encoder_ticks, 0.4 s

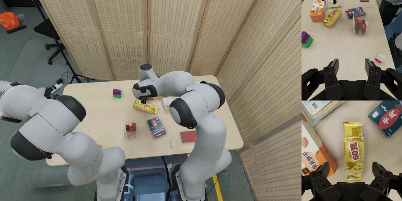R joints 25 19 3 -120 -2 138 95, 513 29 137, 0 -1 -100, -94 35 0, 81. L joints 23 1 31 -122 -27 88 102, 329 499 291, 5 -68 -73, -100 -8 0, 51. Camera -154 20 1131, 55 -2 -84, -1 -100 2
2338,2266,2081,687,2028,3621,3134,81,2306,2062,2398,658,1739,3050,3211,51

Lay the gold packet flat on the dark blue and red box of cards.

2343,2345,2082,683,2024,3710,3131,81,2306,2062,2398,658,1739,3050,3211,51
